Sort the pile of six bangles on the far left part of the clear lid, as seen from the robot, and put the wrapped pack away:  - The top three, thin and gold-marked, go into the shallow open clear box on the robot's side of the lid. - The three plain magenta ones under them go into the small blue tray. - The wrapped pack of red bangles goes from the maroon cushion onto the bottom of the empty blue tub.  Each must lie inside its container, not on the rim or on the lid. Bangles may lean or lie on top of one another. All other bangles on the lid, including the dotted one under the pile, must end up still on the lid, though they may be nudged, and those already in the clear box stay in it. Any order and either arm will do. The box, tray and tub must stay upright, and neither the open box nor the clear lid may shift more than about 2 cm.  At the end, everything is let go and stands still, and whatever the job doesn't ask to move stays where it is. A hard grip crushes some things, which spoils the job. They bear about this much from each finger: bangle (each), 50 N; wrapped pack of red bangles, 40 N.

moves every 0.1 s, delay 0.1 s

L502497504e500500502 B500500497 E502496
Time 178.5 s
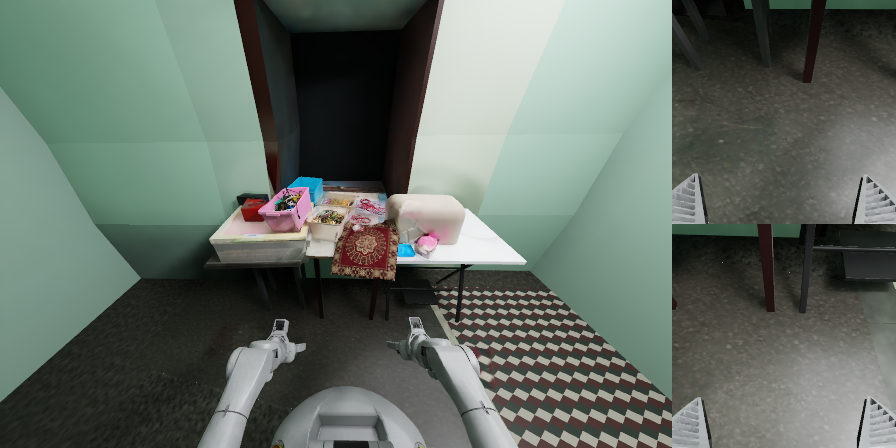C534 R567720346503588548600498497119e551612229 L448720346498587548600503498118e435612230 E500533

L509490515502502499500e498501507
L521478532505505498500e496501514
L531465548508508497500e494501522
L542452560511511497500e492500530
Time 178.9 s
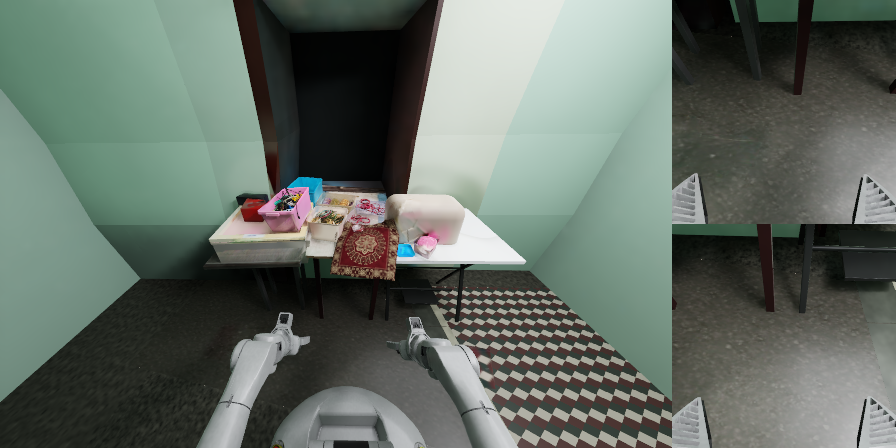C534 R567720346503588548600498497119e551612229 L454714354502585552600501493118e435612234 E500533

L551440567512513497500e491498537
L558429570514516497500e490496544
L565418569515518497500e488492549
L571410562515520498500e487488553
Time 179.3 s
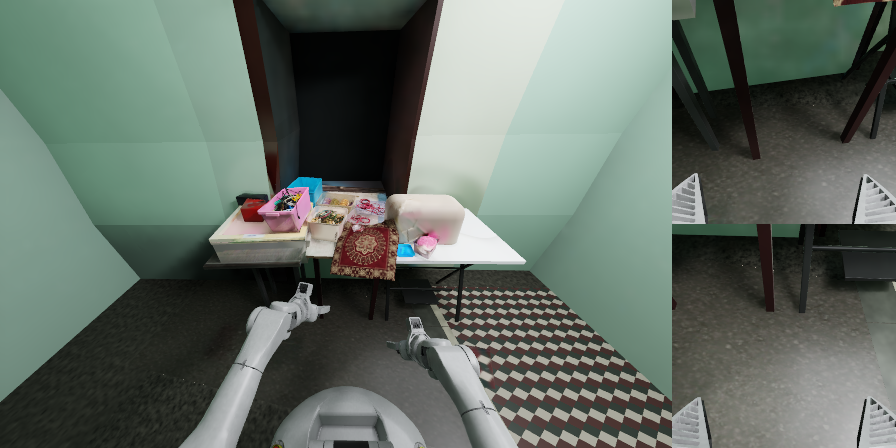C534 R567720346503588548600498497119e551612229 L479690379519575564596499473118e432611249 E500533

L574405554516522500500e486483557
L575405541516524501500e485477559
L573408526515525503500e484470559
L567415512513525506500e484464559
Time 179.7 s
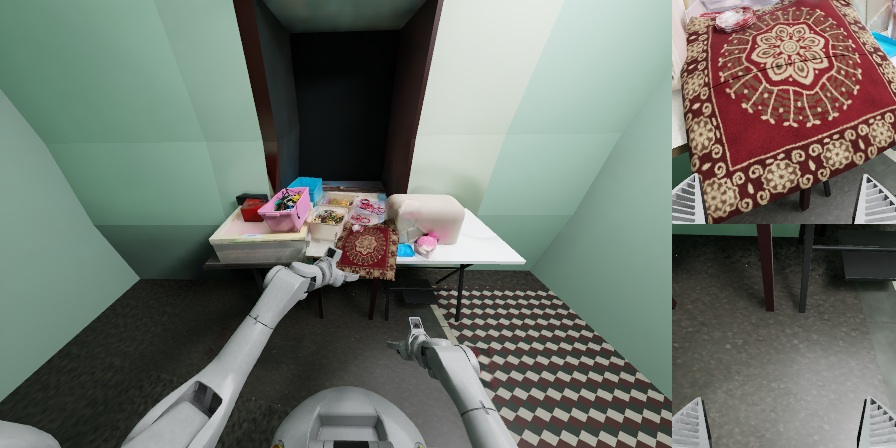C534 R567720346503588548600498497119e551612229 L513654394542561567582506443118e427604270 E500533

L559426500512525509500e484458558
L547439490511524512500e483452553
L533453482510523514500e482446548
L517467478508522516500e481442542
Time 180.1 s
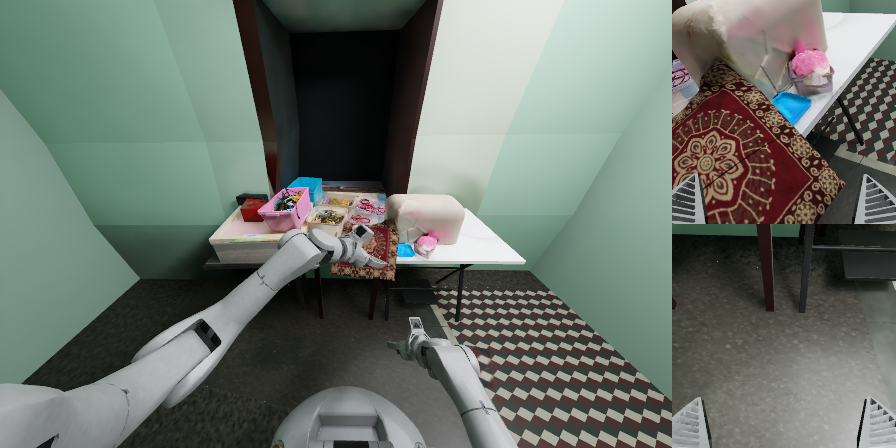C534 R567720346503588548600498497119e551612229 L538630388558558557554525419118e421587292 E500533

L498481478506519519500e481438536
L480492479504516520500e481435530
L462499482502513521500e479433522
L445502486500510522500e479432514
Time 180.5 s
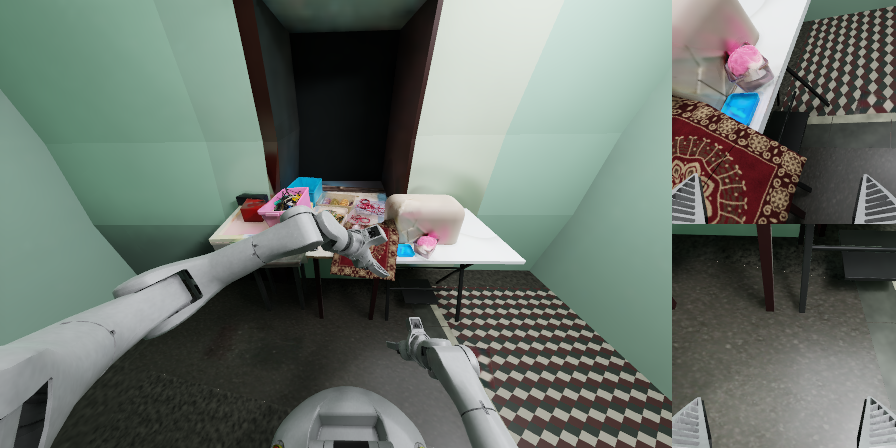C534 R567720346503588548600498497119e551612229 L537628374555571543520538410118e415564305 E500533

L432502489499506522500e480433507
L422500490498502521500e479436499
L415497489496499519500e479439492
L413493487495497518500e479443486
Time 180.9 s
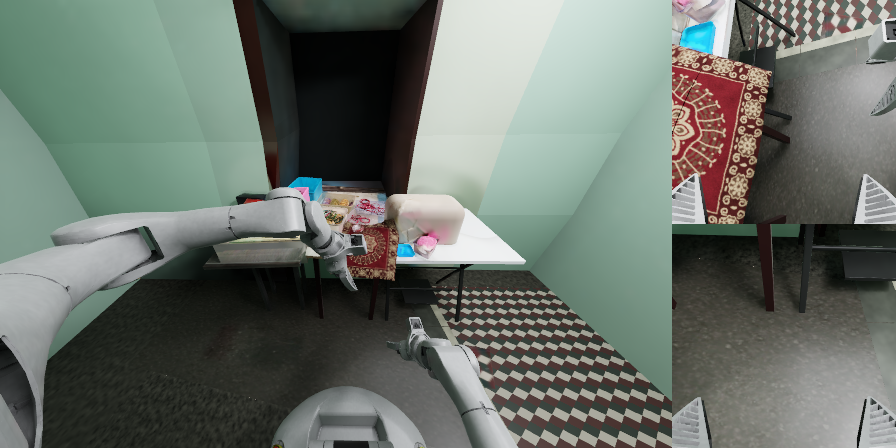C534 R567720346503588548600498497119e551612229 L510634364534587534500536407118e407539308 E500533

L414489484494495516500e480447482
L418486479493493513500e480452477
L424483476493491511500e480458473
L433482472493491508500e482464472
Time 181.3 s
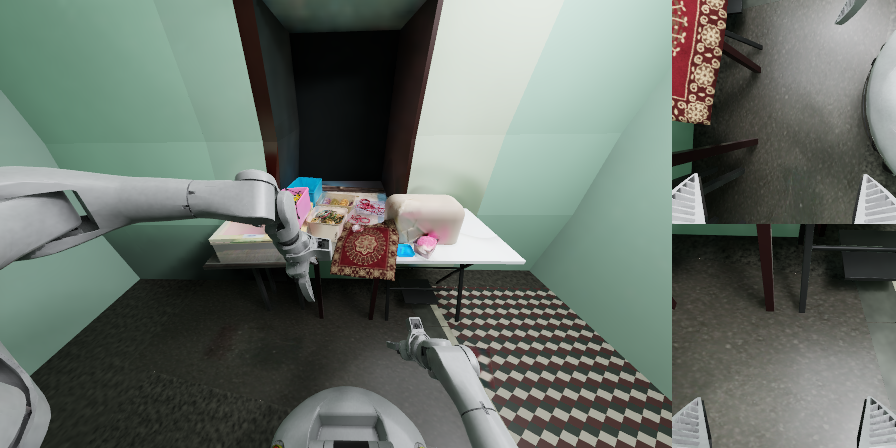C534 R567720346503588548600498497119e551612229 L475634354512596525500525403118e399520301 E500533

L443482468493491506500e482470470
L453482468493491504500e484475471
L462484466493491503500e486480473
L472485467494491501500e487484474
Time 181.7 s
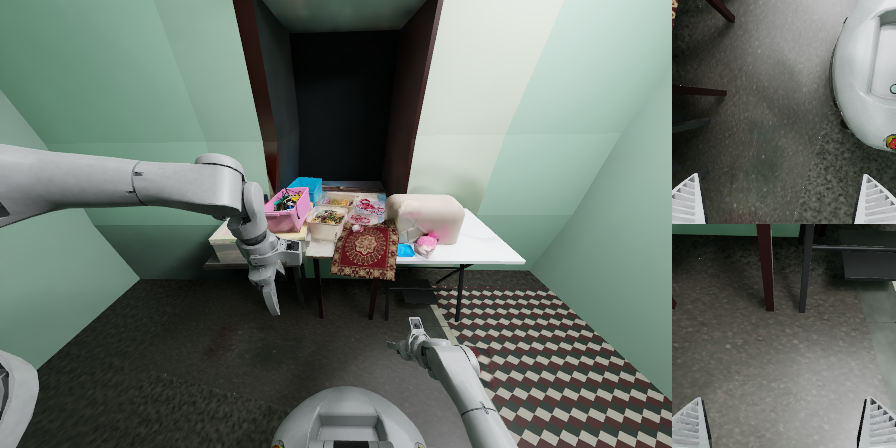C534 R567720346503588548600498497119e551612229 L452630339501599513510513401118e392509291 E500533

L479488469495493500500e488488475
L485489474495494499500e490492478
L490490476495495499500e492494482
L494493480496496499500e494496485
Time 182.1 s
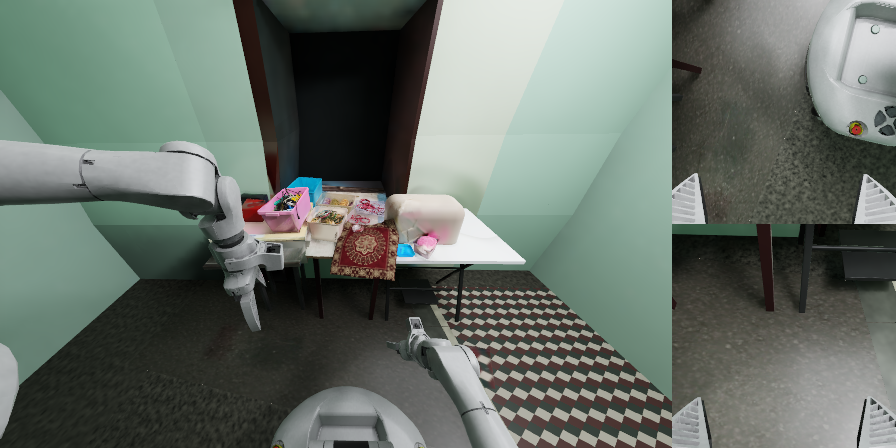C534 R567720346503588548600498497119e551612229 L444626327499600504519504402118e388505282 E500533

L497495485498497499500e495497489
L498496491e497498492
L498498498e498499496
L499499501
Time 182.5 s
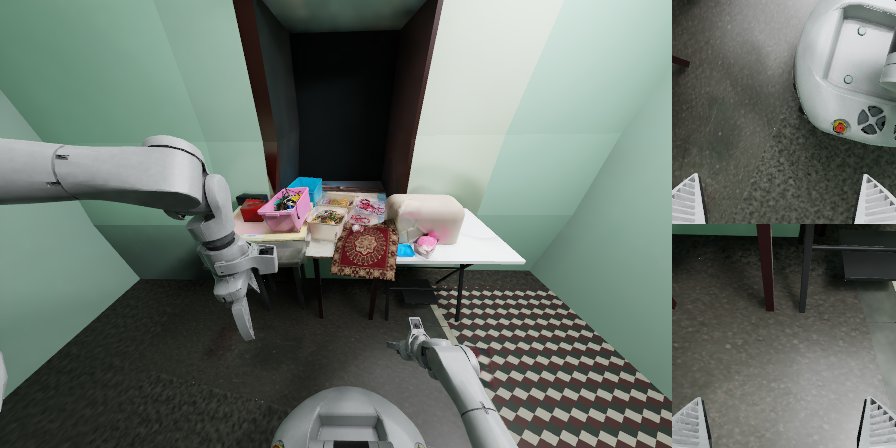C534 R567720346503588548600498497119e551612229 L443625321500600501523501403118e387504279 E500533

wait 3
B504502496
B509504491
B514505487
B517507485
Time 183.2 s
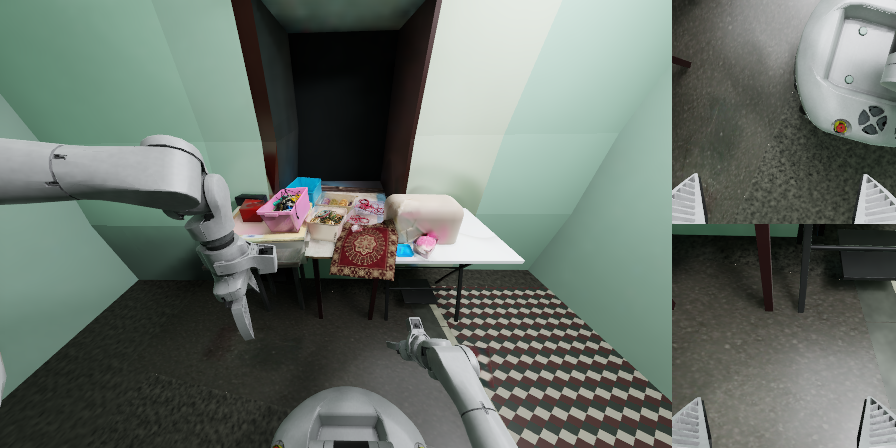C534 R567720346503588548600498497119e551612229 L443625322500600501522501403118e386504279 E500533

B519507484
B520508484
B520508484
B520508484
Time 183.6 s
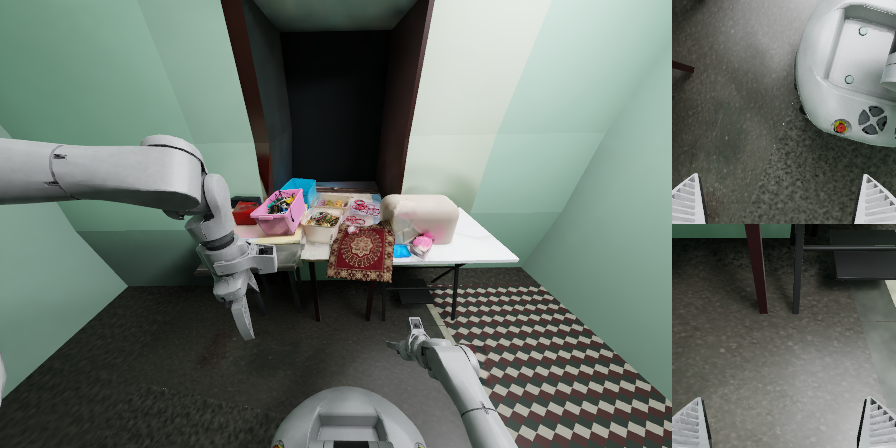C534 R567716348503588548600498497119e551608231 L443621323500600501523501403118e387500280 E500533

B520508484
B520508484
B520508484
B520508484
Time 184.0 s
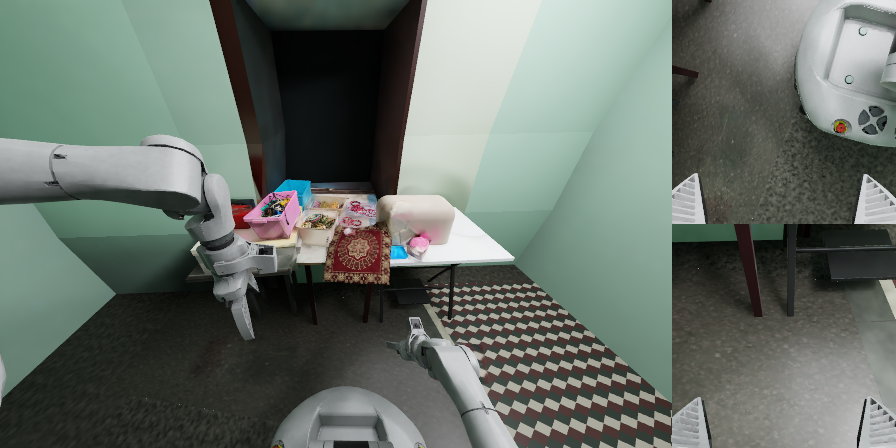C534 R567716347503588548600498498119e552608231 L444620322500600501523501403118e388500279 E500533

B520508484
B520508484
B520508484
B520508484
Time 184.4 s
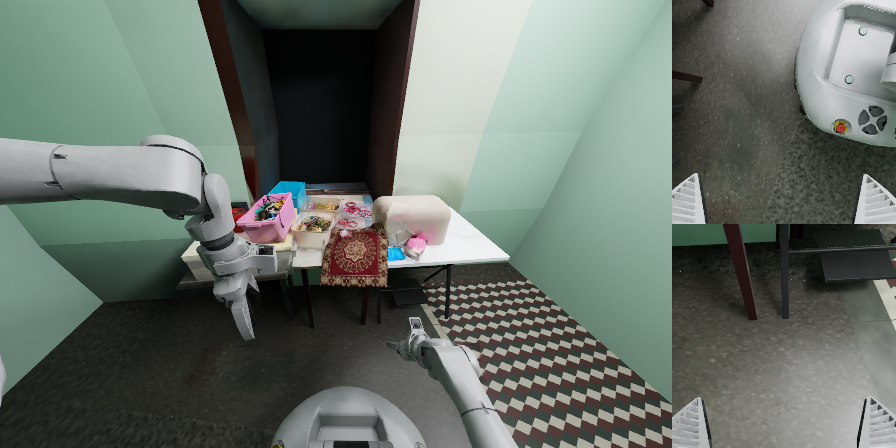C533 R568715346503588548600498497119e552608229 L444620322500600501523501403118e387499279 E500533

B520509485
B520509485
B520509484
B520508484
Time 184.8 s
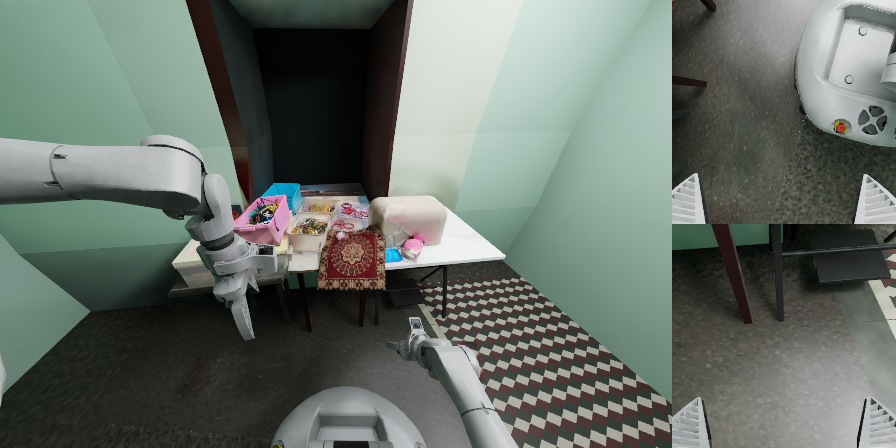C533 R567717347503588548600498498119e552609230 L444621323500600501523501403118e387500280 E500533

B520508484
B520508484
B520508484
B520508484
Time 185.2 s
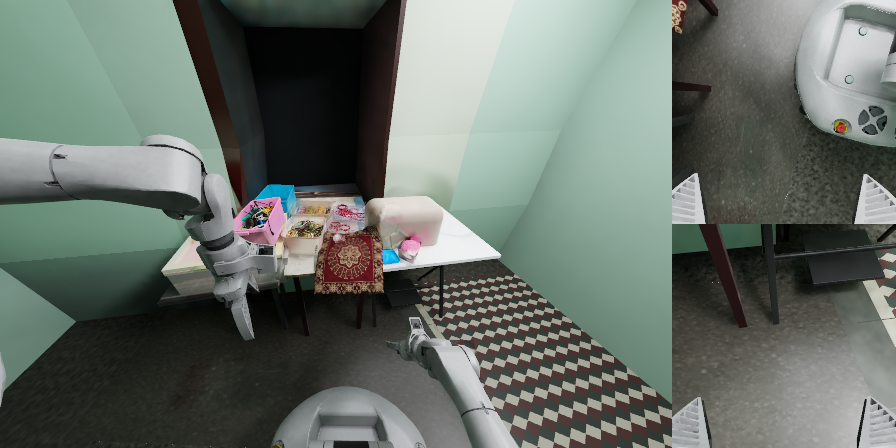C533 R569715346503588548600498498119e553608229 L445620321500600501523501403118e389499278 E500533

B520508484
B520508484
B520508484
B520508484
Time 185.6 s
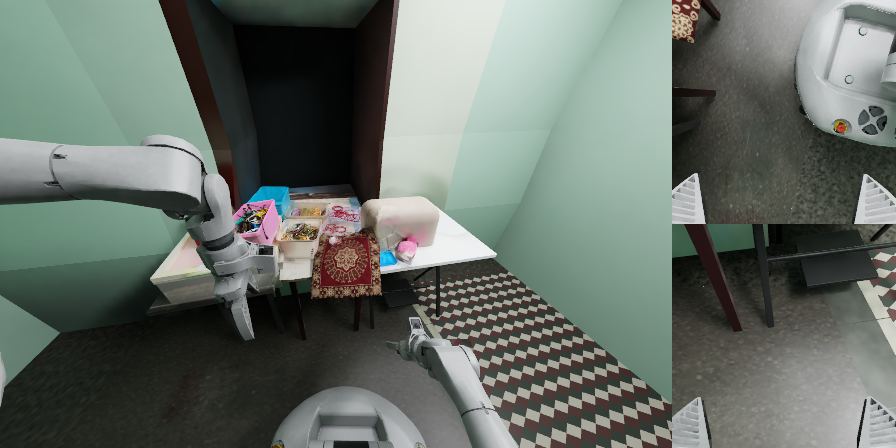C533 R568715348503588548600498498119e552608232 L444620324500600501523501403118e388499281 E500533

B520509484
B520509484
B520509484
B520508484
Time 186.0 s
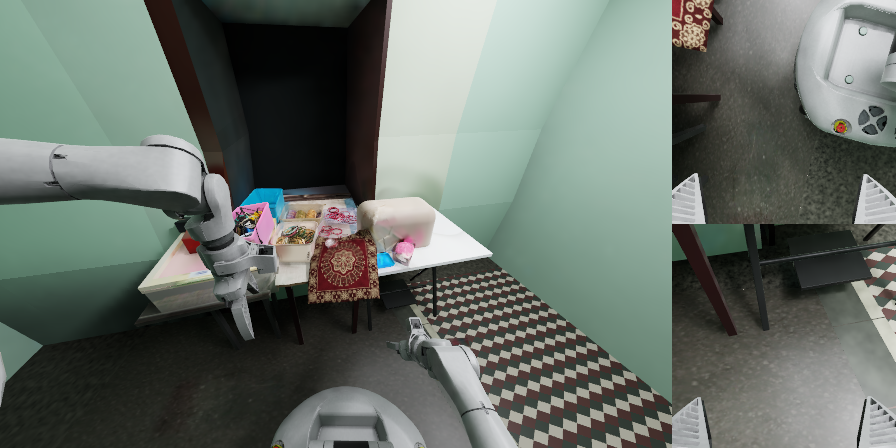C533 R568714348502588548600498498119e553607231 L445619322500600501523501403118e389498279 E500533

B520508484
B519508484
B519508484
B519508484
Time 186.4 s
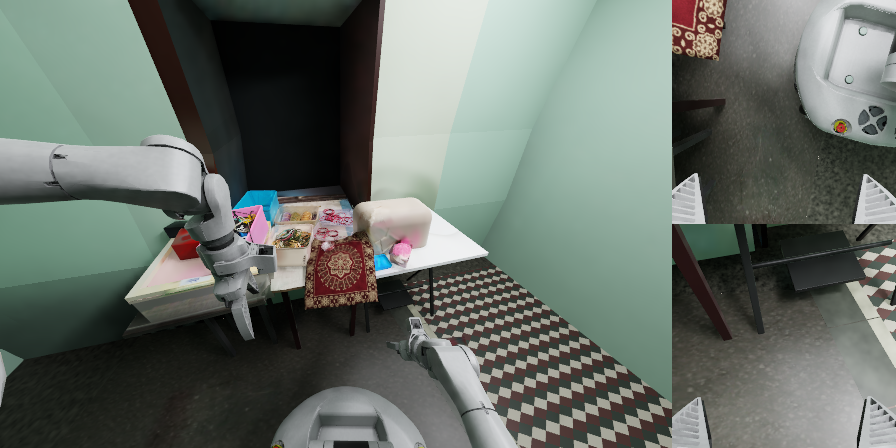C533 R568714347503588548600498498119e552607230 L444619322500600501523501403118e388498279 E500533

B520508484
B520509484
B520509484
B520509484
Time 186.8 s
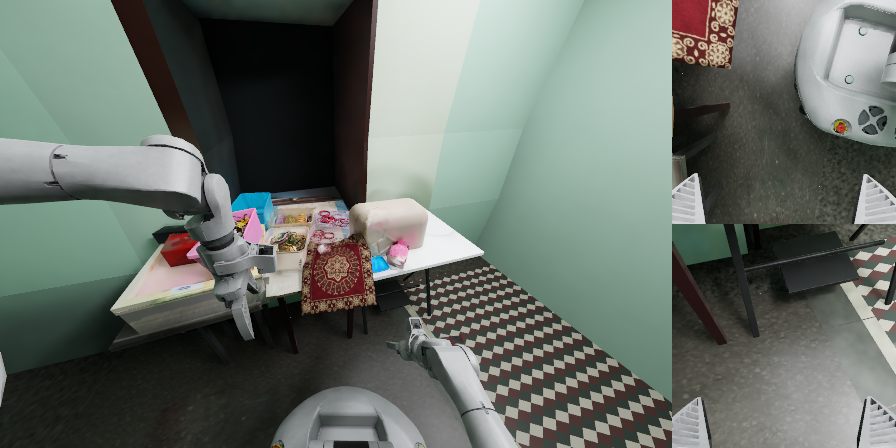C533 R570714346503588548600498497119e554607229 L446619322500600501523501403118e390498279 E500533

B520508484
B520508484
B520508484
B520508484
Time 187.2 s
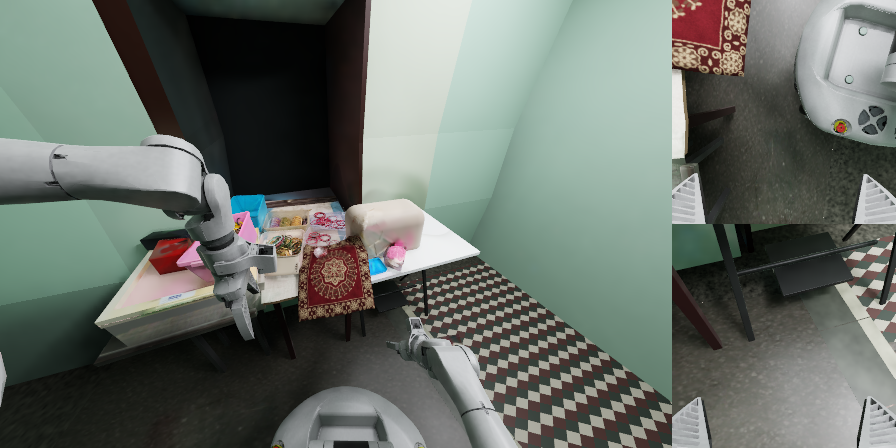C533 R570715346502588548600498498119e555608230 L446620321500600501524501403118e390499278 E500533

B519509484
B519509484
B519509484
B520508484
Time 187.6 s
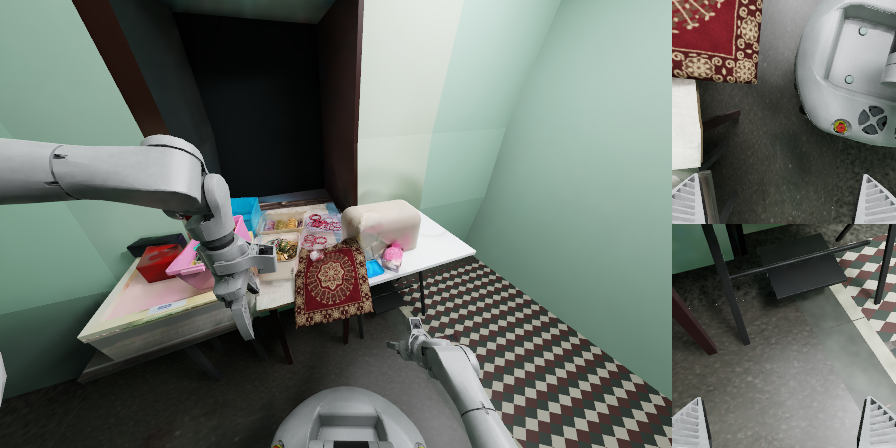C533 R567715347503588548600498498119e551607230 L443619322500600501523501403118e387499279 E500533

B520508484
B520508484
B520508484
B520508485
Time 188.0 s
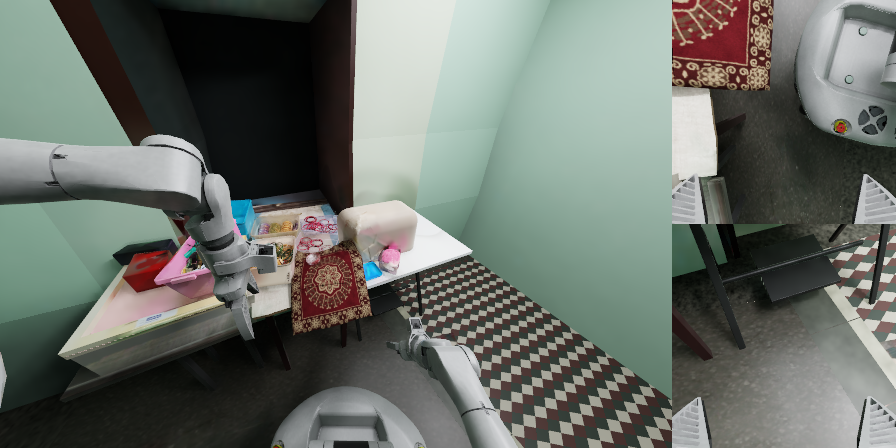C534 R571719344504588548600498496119e553611228 L447623322500600501521501402118e390503280 E500533

B520508484
B520508484
B520507484
B520507484
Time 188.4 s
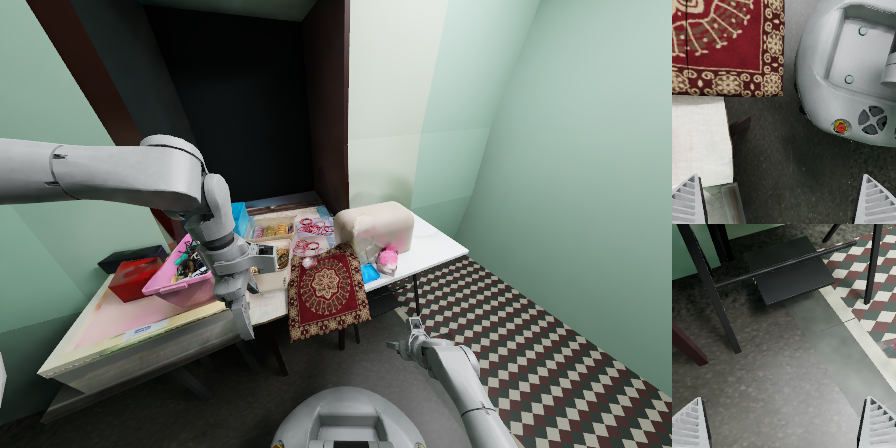C535 R567718345503588548600498498119e552610228 L443622320500600501523501403118e387502277 E500533

B520507484
B520507484
B520507484
B520506484
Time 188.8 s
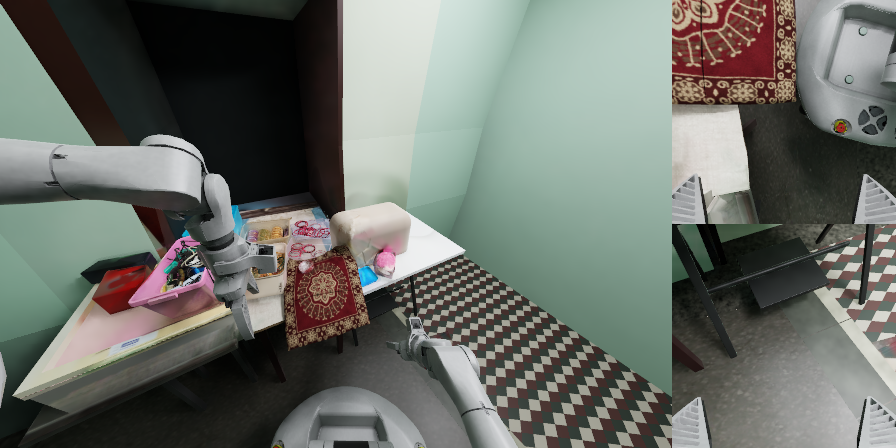C533 R568711348503588548600498498119e553604231 L445616323500600501523501403118e388495280 E500533

B520506484
B521506484
B521506485
B521506484
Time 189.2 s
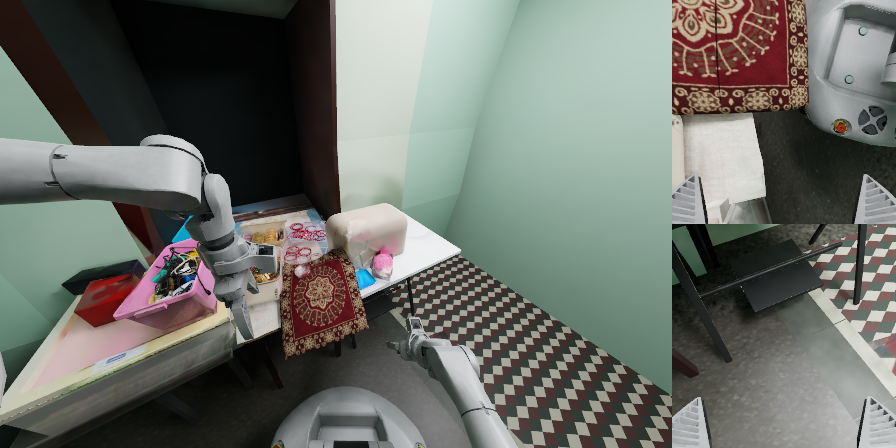C533 R570718351502588548600498498119e556611234 L447623325500600501524501403118e391502282 E500533

B521507484
B520507484
B520507484
B520507484
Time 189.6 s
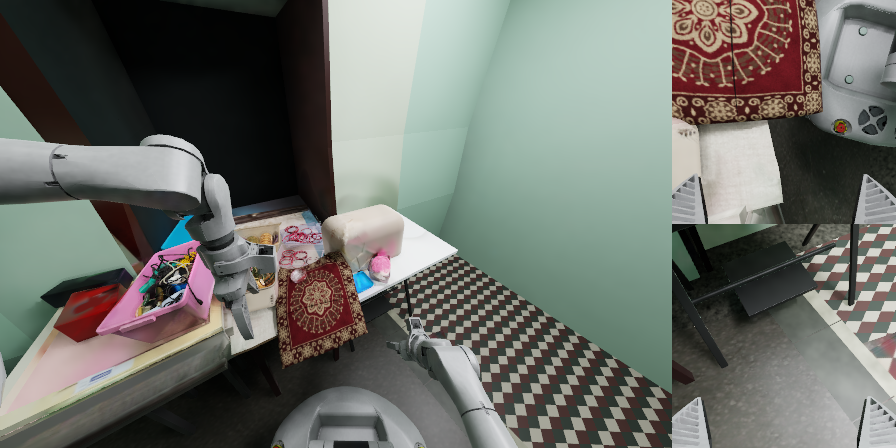C534 R567717346503588548600498497119e552609229 L443621321500600501523501403118e387500278 E500533

B521506484
B521506484
B521506484
B521506484
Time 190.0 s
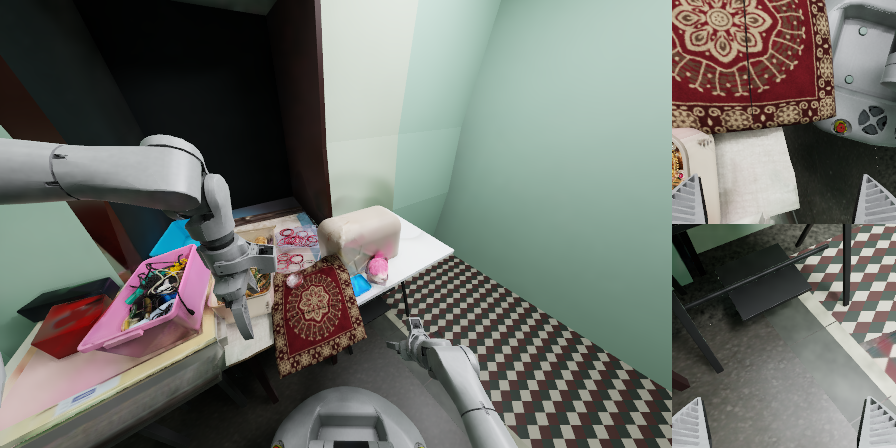C533 R569716344503588548600498498119e553609227 L445621319500600501523501403118e388500276 E500533

B521507484
B520507484
B520507484
B520507484
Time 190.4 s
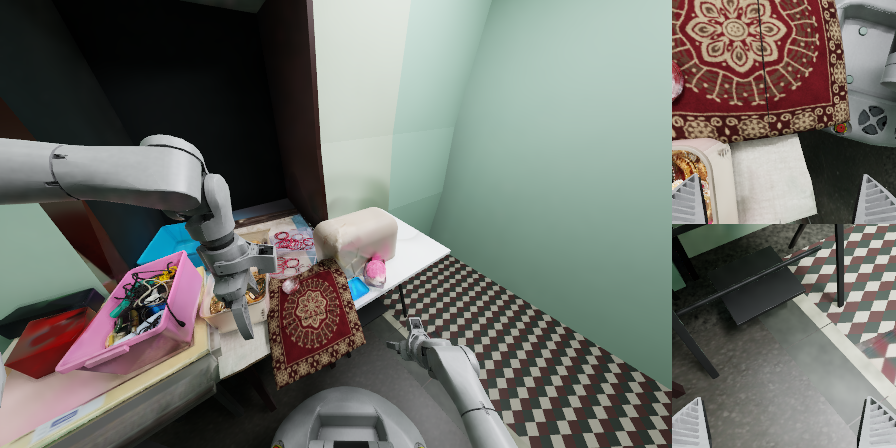C534 R564716348503588548600498498119e549608232 L440620323500600501523501403118e384500280 E500533

B520506484
B521506484
B521506484
B521507484
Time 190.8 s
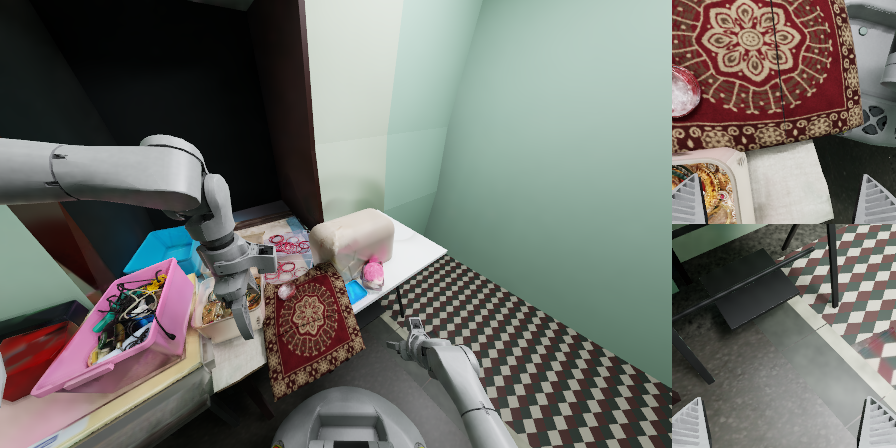C533 R568715346503588548600498498119e553608229 L444620321500600501523501403118e388499278 E500533

B521507484
B521507484
B520507484
B520507484
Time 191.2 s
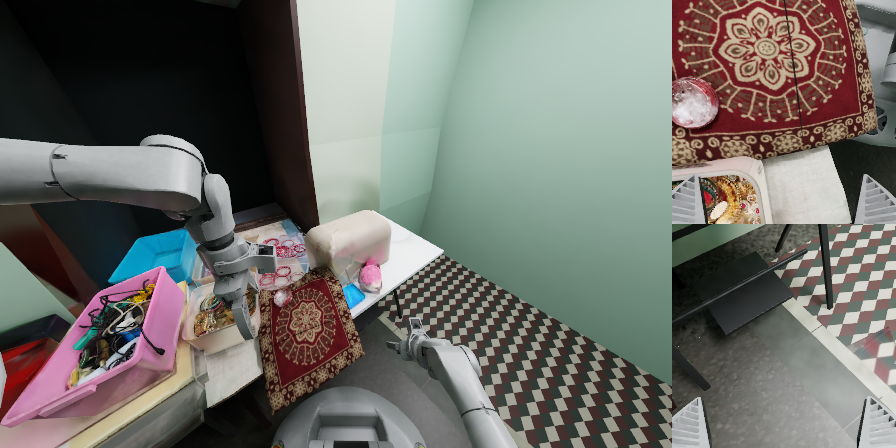C533 R567714351502588548600498499119e553607234 L443619324500600501524501403118e388498281 E500533

B520507485
B520506485
B521506484
B521506484
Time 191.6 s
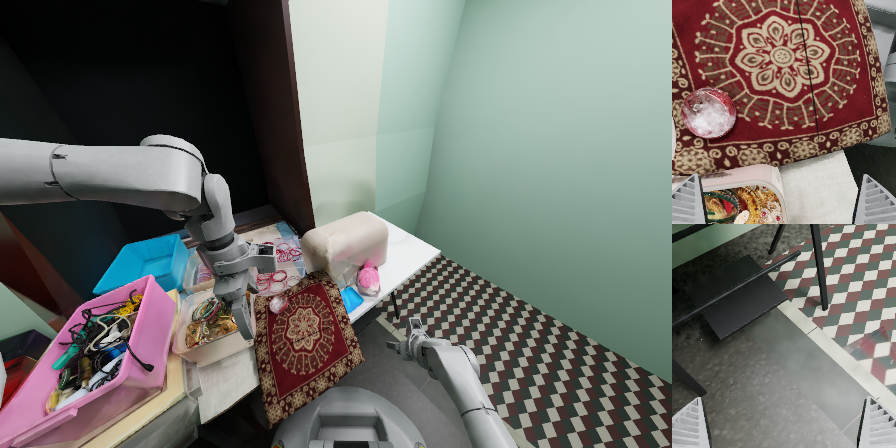C533 R568714345503588548600498497119e552606228 L444619321500600501522501403118e388498279 E500533

B521507484
B521507484
B521507484
B521507484
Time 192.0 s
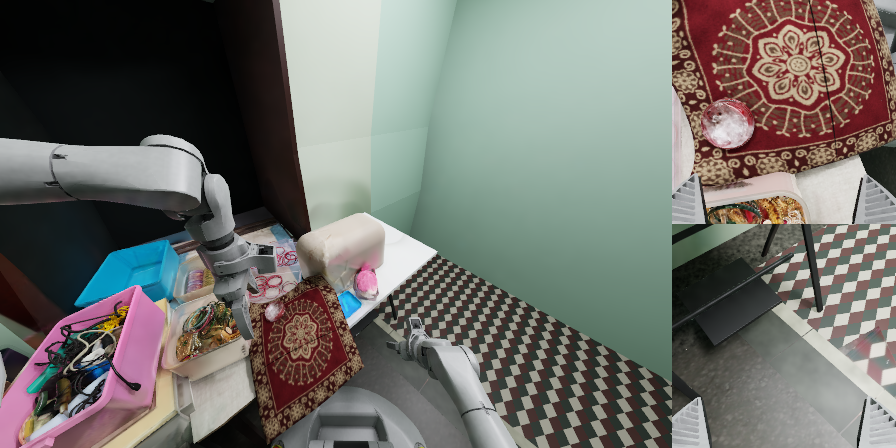C534 R567716347503588548600498497119e551609230 L443621323500600501522501403118e387500281 E500533

B521507484
B520507484
B520507484
B520507484
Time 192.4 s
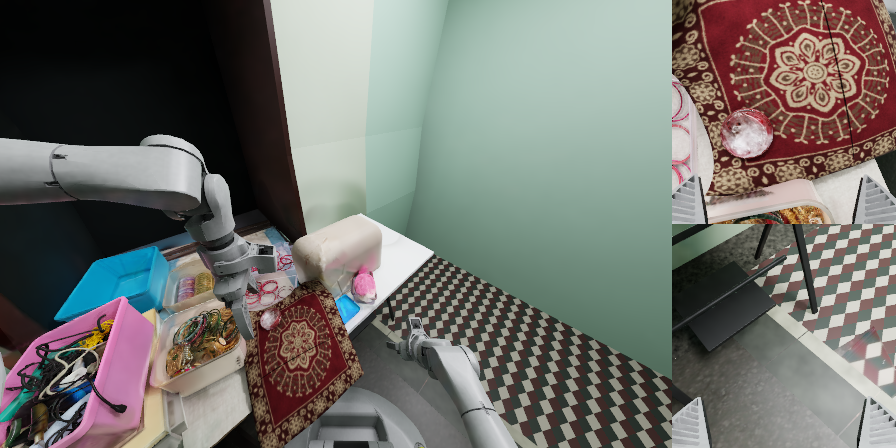C533 R571718349502588548600498498119e556611232 L447623324500600501524501403118e391502280 E500533

B516505489
B511503494
B507502497
hold
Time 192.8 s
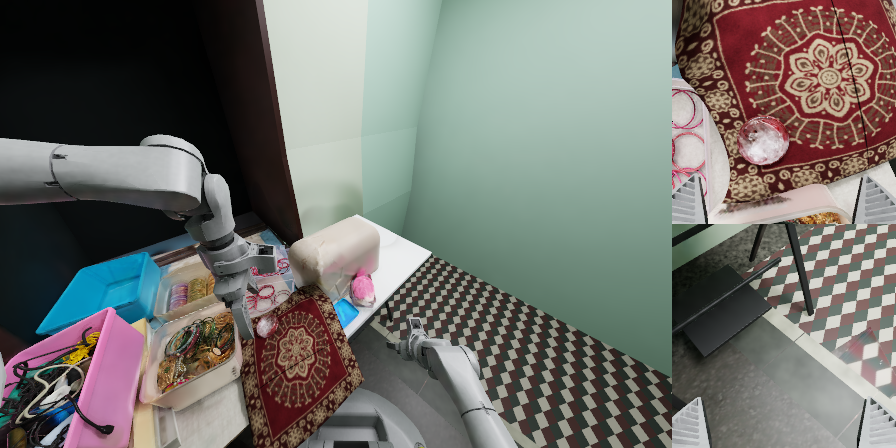C533 R564711348502588548600498499119e549604230 L440616322500600501524501403118e384495278 E500533

hold
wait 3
L501505501500499499500e500502501
L504518506500496496500e499507503
L508531512501493493500e498514505
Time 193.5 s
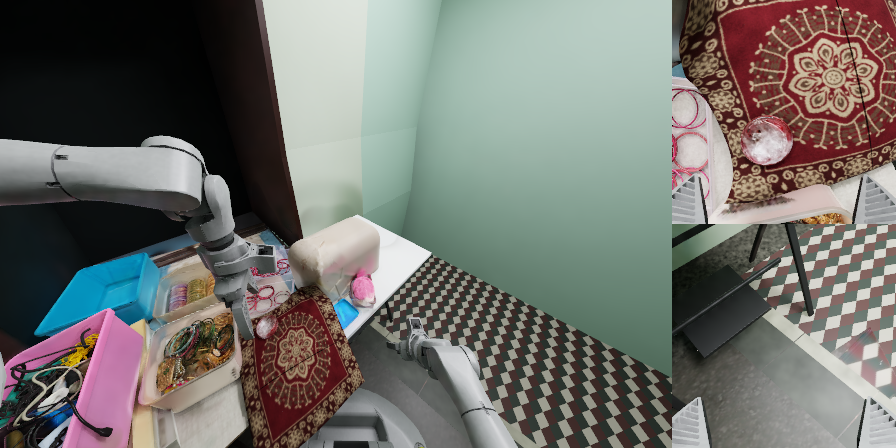C533 R569719347503588548600498497119e552611230 L445625324501600501524501403118e388503281 E500533

L507538515502490493500e497518506
L504537513501489494500e498517506
L501528507500491496500e499512504
L501513502500496498500e499506501
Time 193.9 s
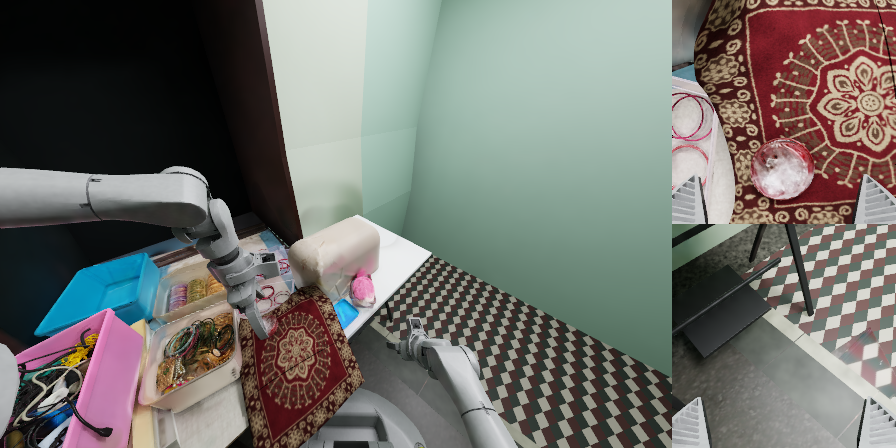C533 R569719347503588548600498497119e552611230 L447638330509600504536501407118e388508283 E500533

L502504500
L502501500
hold
hold
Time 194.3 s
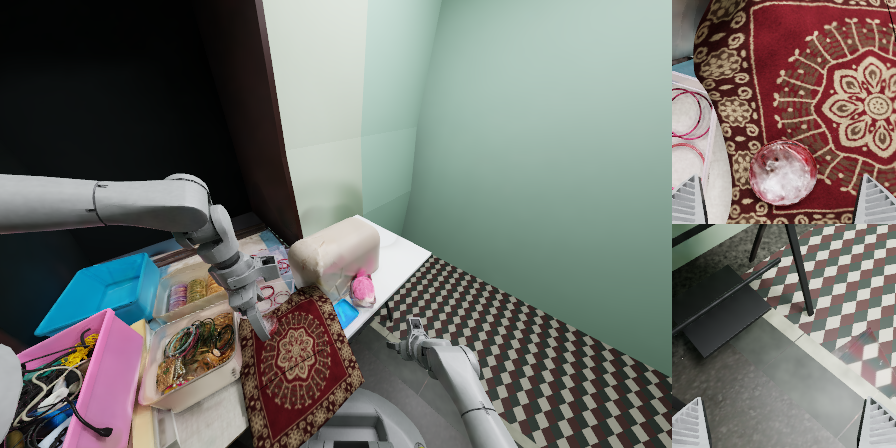C533 R569719347503588548600498497119e552611230 L447640330510599504538500408118e387510284 E500533

hold
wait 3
L500506500500500500495
L500512500500500500495
L499515500500500500493
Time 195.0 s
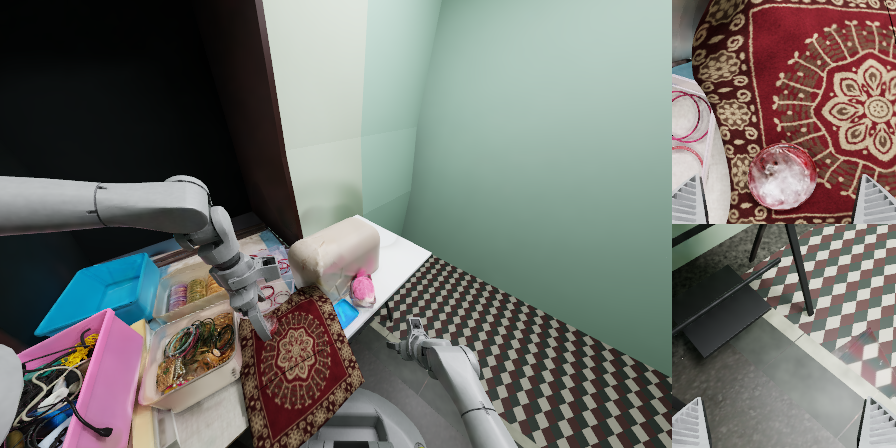C533 R569719347503588548600498497119e552611230 L447641330510599504538500408116e388510284 E500533

L500516499500500500493
L500513499500500500493e507493509
L500513498500500500493e508491510
L501506510502501500493
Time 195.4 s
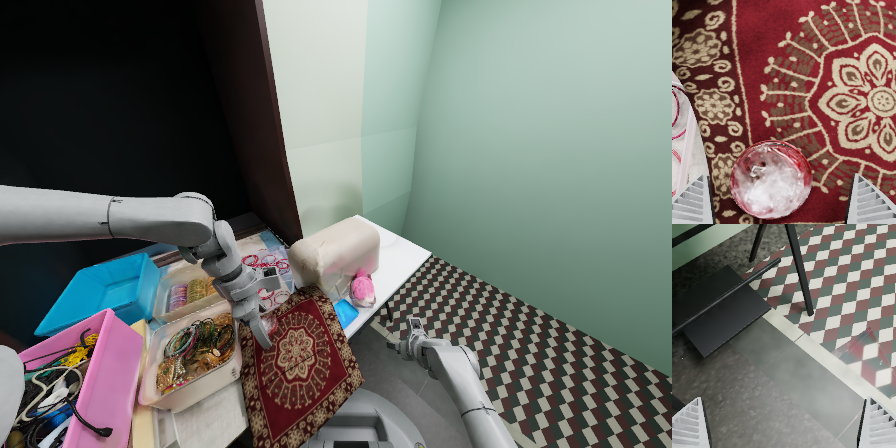C533 R569719347503588548600498497119e552611230 L447649328510599503539499408105e389511287 E500533

L501508504501500500493
L500506499500500501493
L500503498499500501493
L500501499500500500493
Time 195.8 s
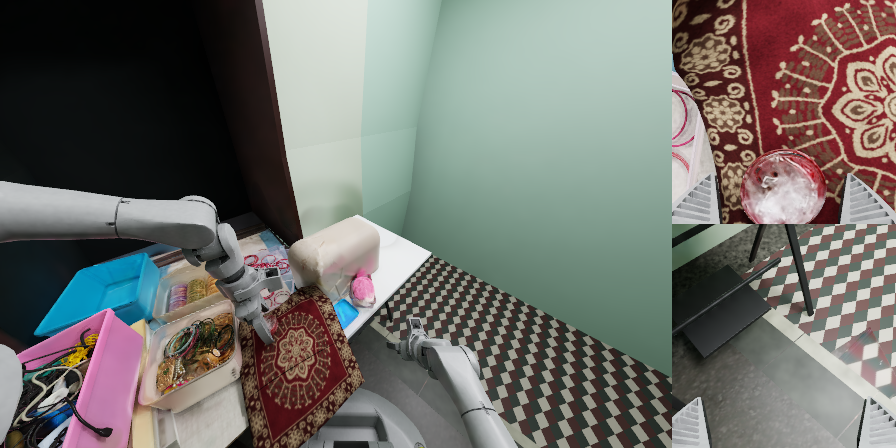C533 R569719347503588548600498497119e552611230 L447651331510599505538501408094e390510289 E500533

L499500499500500500493
L499500499500500500493
L500499500500500500493
L500500500500500500493
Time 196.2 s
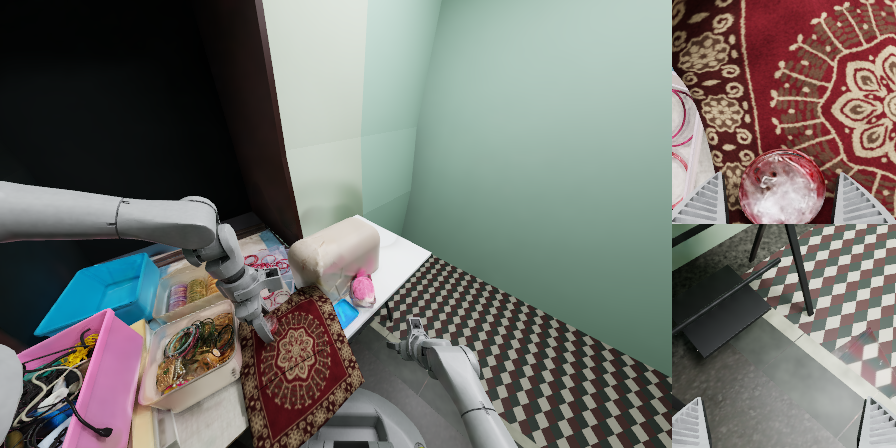C533 R569719347503588548600498497119e552611230 L447651330510599505538501408084e390510289 E500533

L500500500500500500493
L500500500500500500493
L500500500500500500493
L500500500500500500493
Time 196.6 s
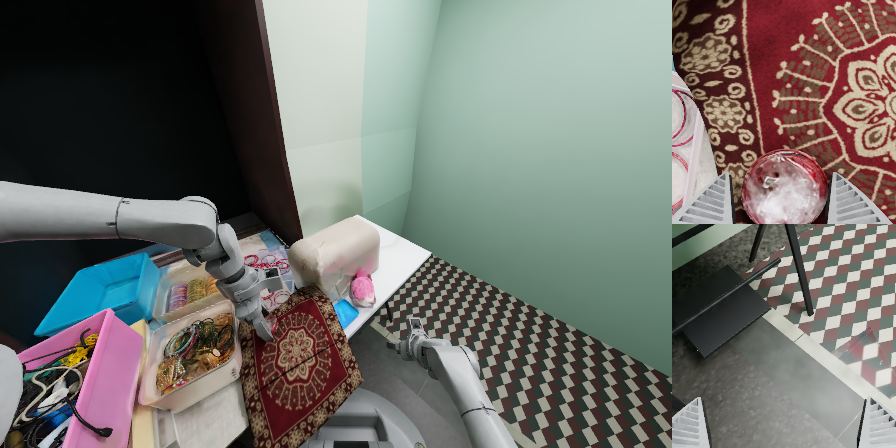C533 R569719347503588548600498497119e552611230 L447651330510599505538501408073e390510289 E500533

L500500500500500500493
L500500500500500500493
L500500500500500500493
L500500500500500500495
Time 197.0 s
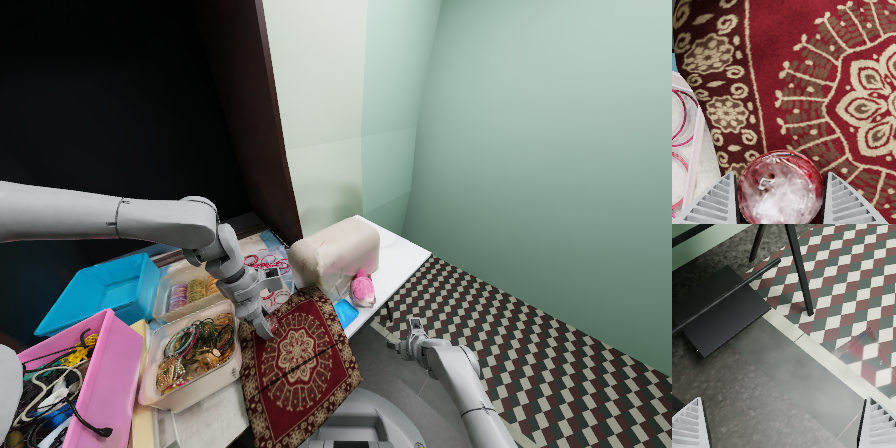C533 R569719347503588548600498497119e552611230 L447651330510599505538501408068e390510289 E500533

L500500500500500500495
L500494500500500500507
L500488500
L499485499e503486497
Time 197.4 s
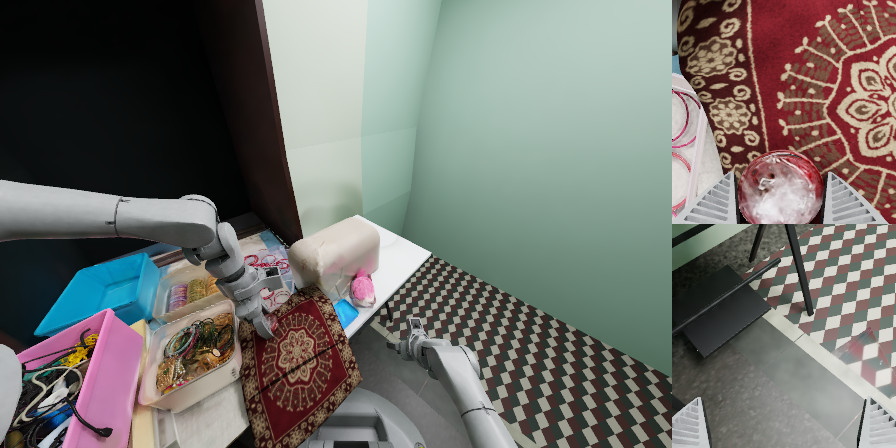C533 R569719347503588548600498497119e552611230 L447649331510599505538501408068e390509288 E500533

L499484499e504484498
L502484506
L502486503500499501500
L501487498498498502500
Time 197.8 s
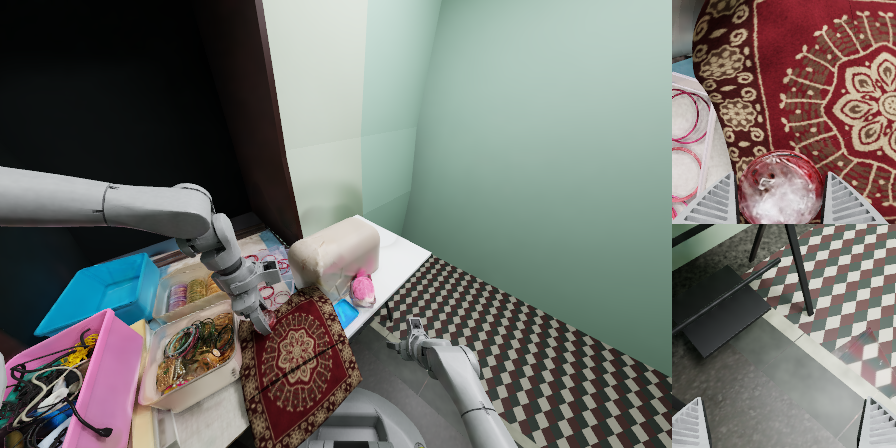C533 R569719347503588548600498497119e552611230 L447644330510599505539501408068e391505287 E500533

L498485501499498503500
L497485501499498503500
L497485501500498503500e510481502
L497485501500498503500e512478502
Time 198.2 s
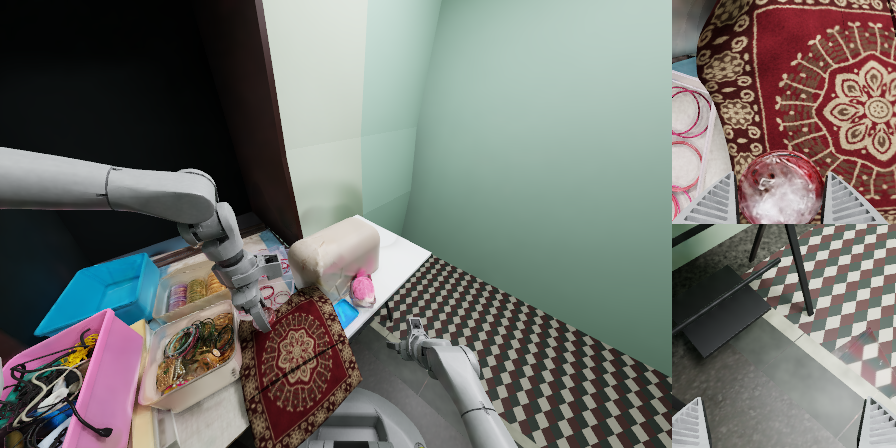C533 R569719347503588548600498497119e552611230 L448639329507600502541499409068e393501288 E500533

L499484507
L500485506500499502500
L500486500499498502500
L497485501499498503500
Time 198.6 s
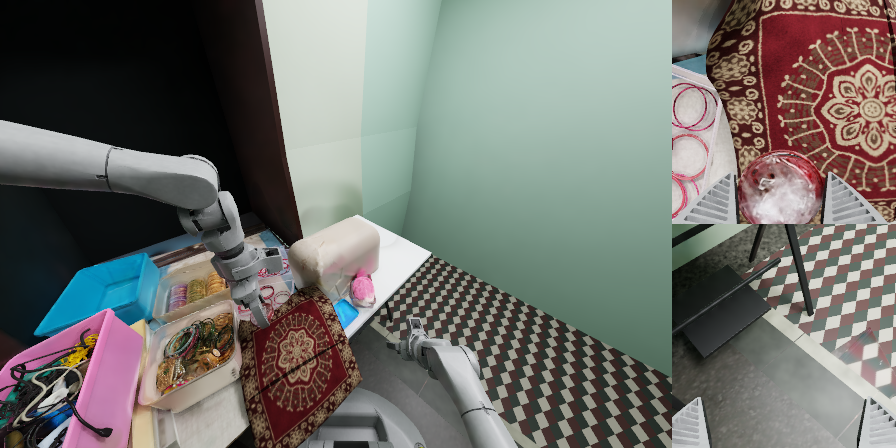C533 R569719347503588548600498497119e552611230 L448633330504600502543500410068e397494289 E500533

L497484501499497503500e517476502
L497486502499498503500e520474502
L500488508
L501495503
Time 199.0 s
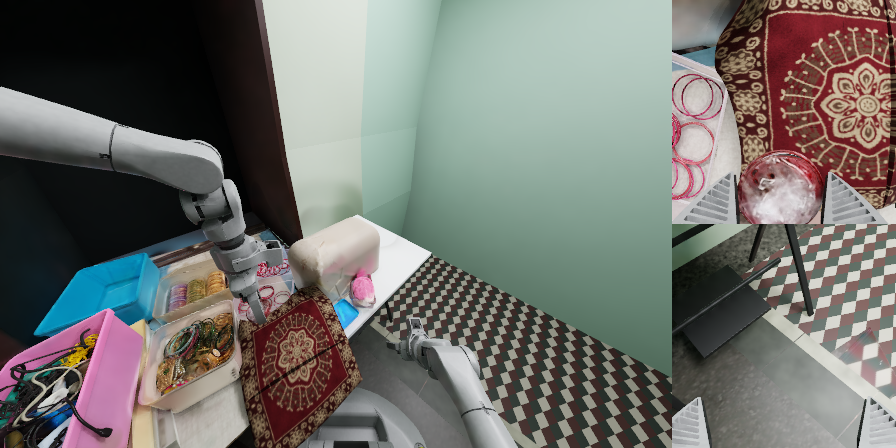C533 R569719347503588548600498497119e552611230 L447628330501600501546500411068e402488289 E500533

hold
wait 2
L499500502500498500500e499501499
L492500512501494499500e497502499
L480500525503489499500e495503497
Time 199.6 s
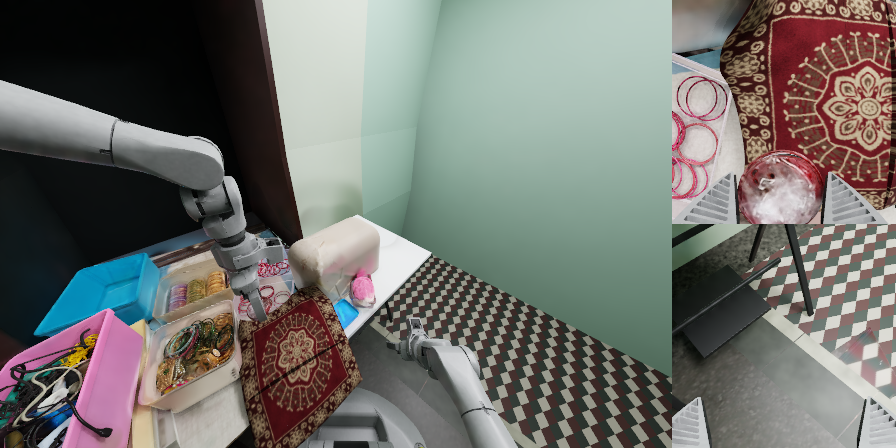C533 R569719347503588548600498497119e552611230 L446627331501600501548500412068e402487289 E500533

L470499536505485499500e493505495
L459497545506480499500e491507495
L445497550507476499500e490508494
L430497549507473499500e489510493
